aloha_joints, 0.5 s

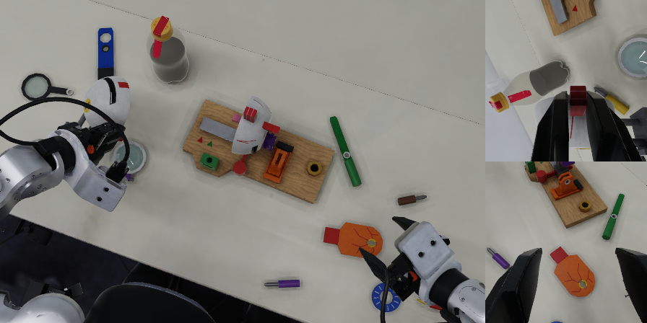R joints -42 -108 71 -11 75 -15 44, 246 -200 132, 41 71 -57, 86 -51 -1, 57. L joints -96 113 -105 -36 1 -2 -27, 270 194 133, 60 -29 -74, -64 38 -67, 12. Camera 84 -55 941, 24 8 -97, 31 -95 0
[-1.677, 1.979, -1.829, -0.624, 0.016, -0.029, -0.465, 0.15, -0.728, -1.880, 1.244, -0.193, 1.304, -0.260, 0.770, 0.70]

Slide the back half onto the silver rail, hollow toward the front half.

[-1.555, 1.842, -1.965, -0.333, 0.191, -0.404, 0.141, 0.00, -0.728, -1.880, 1.244, -0.193, 1.304, -0.260, 0.770, 0.70]
